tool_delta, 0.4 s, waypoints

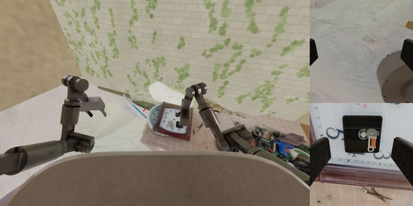R 187 719 415, 1 100 -1, 19 0 98, 65. L -426 630 430, 1 100 4, 100 -1 1, 94. Base. Camera 815, -2 76 65, 100 2 0

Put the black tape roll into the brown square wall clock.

R483505462499500501501 L500500500500500500500 B500500500
